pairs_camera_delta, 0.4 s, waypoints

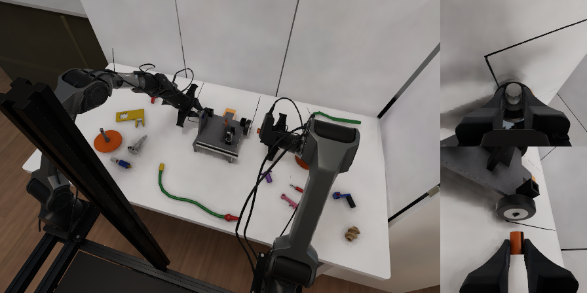R 155 -51 966, -47 -27 84, 27 -95 -16, 20. L -79 -126 1018, 57 31 76, 32 -94 14, 22. Camera 799, 0 -57 -82

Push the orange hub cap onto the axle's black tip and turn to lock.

R: position x=+0 y=+0 z=+0 rotation rx=+0.0 ry=+0.0 rz=+0.1 grip=-20 | L: position x=+5 y=+2 z=-1 rotation rx=+0.5 ry=+0.0 rz=-0.1 grip=+16
